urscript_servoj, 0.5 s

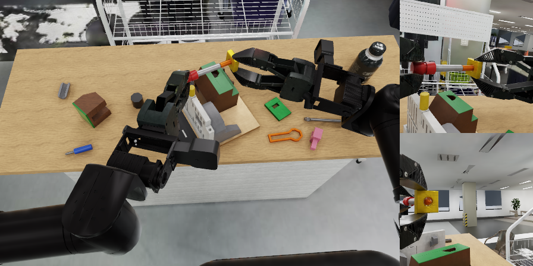R joints -38 -25 18 -59 -130 68 -7, 574 -49 295, 36 93 3, -2 4 -100, 35. L joints -53 51 -80 -142 -22 68 -8, 534 64 302, 91 -35 -23, -26 -6 -96, 18. Camera 136 55 827, 45 -2 -89, -5 -100 0
servoj([-0.6552, -0.4379, 0.3070, -1.0228, -2.2604, 1.1852, -0.1154]) # right
rq_move(160) # right
servoj([-0.9196, 0.8895, -1.3965, -2.4750, -0.3912, 1.1844, -0.1483]) # left
rq_move(207) # left

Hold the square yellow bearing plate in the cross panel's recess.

servoj([-0.6196, -0.4251, 0.3076, -1.0896, -2.2831, 1.1459, -0.1532]) # right
rq_move(255) # right
rq_move(255) # left
